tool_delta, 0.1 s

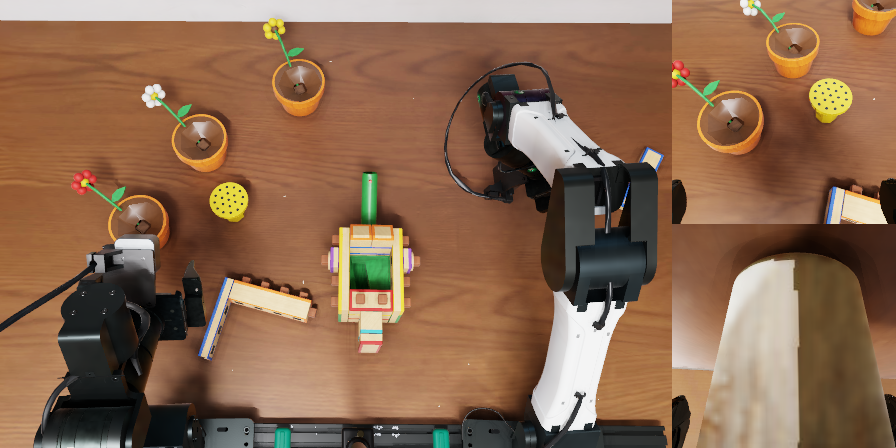R 381 835 381, 76 65 -3, -2 6 100, 89. L -228 684 185, -5 59 81, 100 4 3, 89. Camera 901, 0 94 34, 100 0 0

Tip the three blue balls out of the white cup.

R500500500500500500459 L508505494496503496501
